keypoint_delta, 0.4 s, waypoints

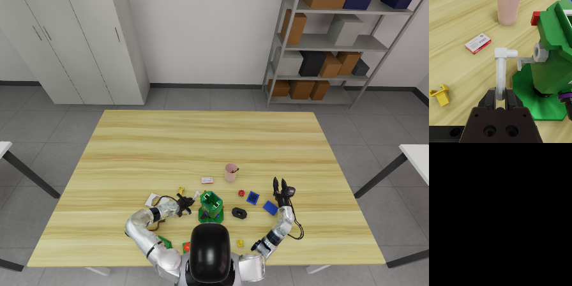R 329 854 503, 0 -9 100, -94 -34 -3, 37. L -89 1014 470, 51 66 55, 73 -1 -68, 11. Camera 1116, 2 76 65, 100 -3 0

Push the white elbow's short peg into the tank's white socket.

R500500500496498500504502500 L500498501493501506509501492
